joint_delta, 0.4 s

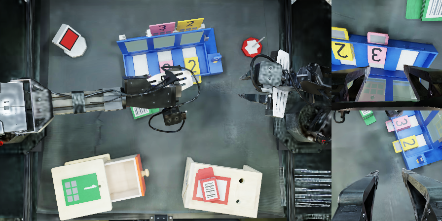R joints -33 -41 49 23 48 -35, 91 -213 203, 6 62 -78, 99 -13 -2, 36. L joints 7 30 -15 21 76 74, 143 -2 91, 34 7 -94, -27 96 -3, 57. Camera -1 1 853, 5 -2 -100, 0 -100 2

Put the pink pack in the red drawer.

R470508501521506469501 L489547448535512543501
